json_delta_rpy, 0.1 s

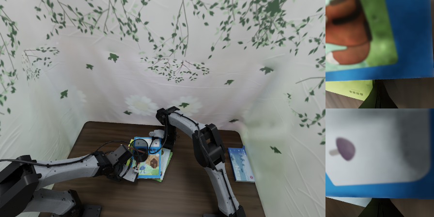R 328 -57 30, -20 2 -98, 95 -23 -20, 0. L 197 165 23, 33 -8 -94, -91 22 -34, 0. Camera -112 -33 826, 68 2 -73, 6 -100 3

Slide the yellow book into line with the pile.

{"right": {"position": {"x": -1.4, "y": -1.9, "z": -2.1}, "rotation": {"roll": -0.2, "pitch": 0.2, "yaw": -1.0}}, "left": {"position": {"x": 2.1, "y": -0.4, "z": 0.1}, "rotation": {"roll": 0.2, "pitch": 0.0, "yaw": -1.1}}}
